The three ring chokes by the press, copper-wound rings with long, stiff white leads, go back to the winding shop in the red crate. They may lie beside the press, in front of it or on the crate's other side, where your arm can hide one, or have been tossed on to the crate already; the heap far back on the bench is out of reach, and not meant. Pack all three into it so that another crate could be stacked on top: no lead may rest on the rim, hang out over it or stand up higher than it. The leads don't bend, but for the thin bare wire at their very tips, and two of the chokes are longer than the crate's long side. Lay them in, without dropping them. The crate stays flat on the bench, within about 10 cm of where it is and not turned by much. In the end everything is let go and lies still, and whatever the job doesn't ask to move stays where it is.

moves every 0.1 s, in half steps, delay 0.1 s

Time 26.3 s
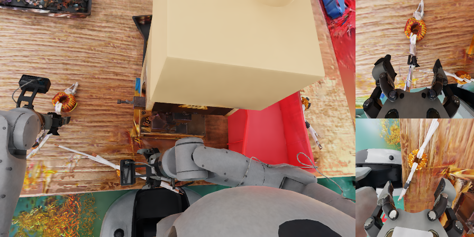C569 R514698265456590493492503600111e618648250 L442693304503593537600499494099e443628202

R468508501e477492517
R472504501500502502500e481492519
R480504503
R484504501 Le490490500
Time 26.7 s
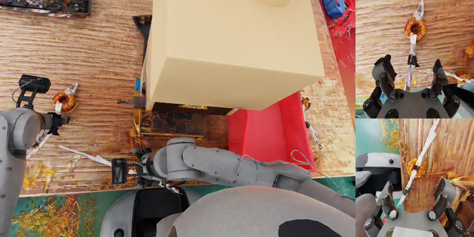C569 R509699265455589494493503600111e614647252 L441693304503593537600499494099e443627202

R484502499 Le490490500
R486502501
R486502501
R488502501500500502500
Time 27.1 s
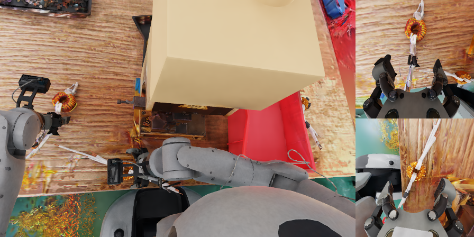C569 R506700265455589494493504600111e611647252 L441693304503593537600499494099e441626202

R488500499e495494512
R494502500e499494512
hold
hold
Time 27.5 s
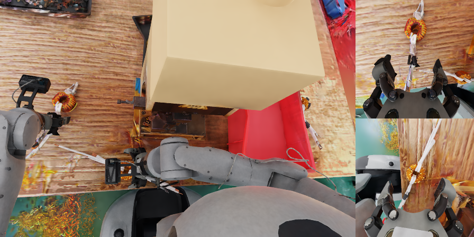C569 R504701265454588494493504600111e610646253 L441693304503593537600499494099e441626202

hold
hold
R490524498 L502528510498496500465
R484546495500502500500 L503552516494492500465
R490538494 L505540512496496500478
